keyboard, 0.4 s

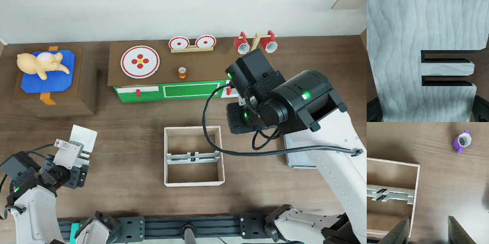R 147 509 197, -1 96 26, 99 -3 15, 30. L -350 719 123, -2 88 48, 95 16 -26, 77. Camera 791, 0 94 35, 100 0 0

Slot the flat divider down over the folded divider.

R> d1 f7 w3 i1 x1 L> d33 r14 w19 i8 e14 j3 x6
